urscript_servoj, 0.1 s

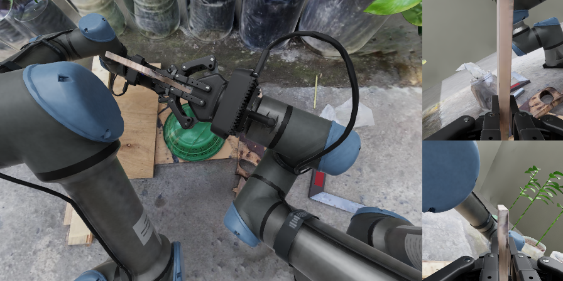R joints -36 -95 -128 41 100 -27, 417 121 428, 44 90 -2, 81 -39 43, 11. L joints -74 -135 -73 -154 42 207, 535 108 196, -45 -89 3, -81 39 -43, 11. Camera 211 31 704, 31 1 -95, 0 -100 -1
servoj([-0.6339, -1.6513, -2.2364, 0.7233, 1.7464, -0.4667]) # right
rq_move(222) # right
servoj([-1.2951, -2.3565, -1.2797, -2.6888, 0.7392, 3.6044]) # left
rq_move(222) # left

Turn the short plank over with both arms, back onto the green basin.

servoj([-0.5817, -1.7207, -2.3178, 0.8783, 1.7241, -0.7046]) # right
rq_move(255) # right
servoj([-1.3114, -2.3959, -1.2254, -2.6958, 0.6936, 3.8384]) # left
rq_move(254) # left
